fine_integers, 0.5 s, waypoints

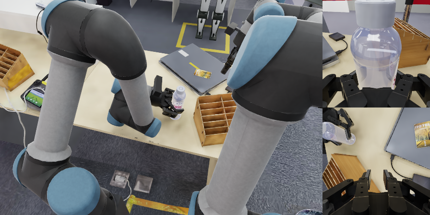R 595 -120 199, -19 30 -93, 93 -26 -27, 24. L 461 34 68, 16 -89 -42, -98 -18 0, 42. Camera -120 -5 753, 62 14 -77, 22 -98 0
59516,-12029,19851,-22422,-16369,-388,2421,46112,3351,6836,16765,-14041,10720,4154

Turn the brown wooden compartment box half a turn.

43674,-12573,19756,-18020,-25668,13,1397,46112,3347,6837,16763,-14042,10720,265
